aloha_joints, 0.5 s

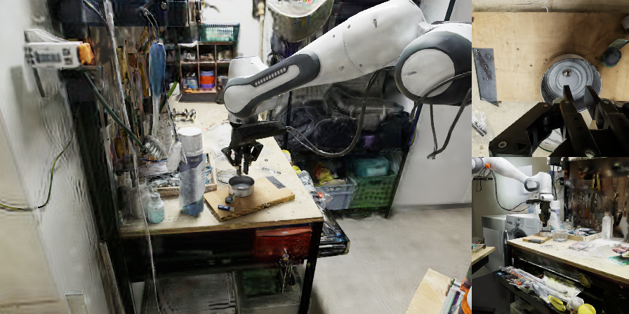R joints 7 22 -8 -97 4 120 16, 661 6 96, 0 0 -100, 31 95 0, 22. Camera 74 631 564, 63 -64 -44, -71 -70 1
[0.127, 0.384, -0.139, -1.692, 0.074, 2.092, 0.273, 0.24]

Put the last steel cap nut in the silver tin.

[0.059, 0.447, -0.138, -1.595, 0.082, 2.055, 0.202, 0.37]
